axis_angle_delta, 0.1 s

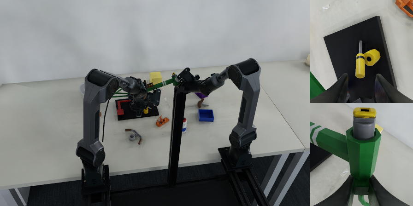R 399 -131 129, 76 36 -53, 55 -80 25, 16. L 338 57 88, 51 -15 -85, -80 28 -53, 31. Camera -688 184 1000, 74 -13 -66, -16 -99 2

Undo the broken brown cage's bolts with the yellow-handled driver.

right position: 0.0 0.0 0.0; rotation: -0.81 0.45 0.38 0.1; gripper: 0.0
left position: 1.2 -0.4 -1.5; rotation: -0.02 -0.46 0.89 0.3; gripper: 3.1
